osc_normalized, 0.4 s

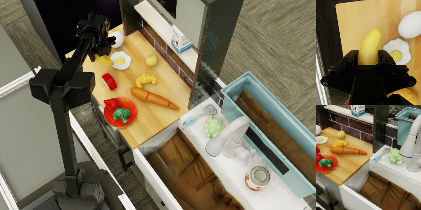R 240 317 215, -8 18 -98, 99 -8 -9, 32. Camera 45 -243 993, 27 37 -89, 81 -59 0

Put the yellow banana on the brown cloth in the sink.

[0.026, -0.289, 0.016, -0.005, -0.009, 0.040, -0.06]
